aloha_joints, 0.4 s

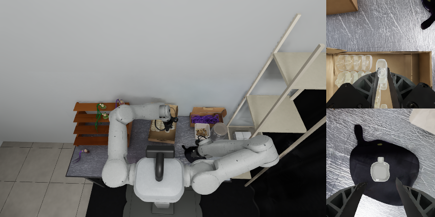R joints 53 -29 -98 -138 110 19 -29, 239 -248 78, 19 8 -98, 40 -92 0, 51. L joints -11 -83 43 -77 -72 27 -31, 440 -60 96, 3 -26 -96, -99 10 -6, 15. Camera -170 -35 1308, 54 3 -84, 3 -100 -2
[-0.200, -1.455, 0.745, -1.352, -1.262, 0.470, -0.541, 0.18, 0.917, -0.498, -1.708, -2.408, 1.919, 0.331, -0.501, 0.62]

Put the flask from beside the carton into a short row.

[-0.168, -1.474, 0.749, -1.317, -1.256, 0.461, -0.540, 0.00, 0.917, -0.498, -1.708, -2.408, 1.919, 0.331, -0.501, 0.63]
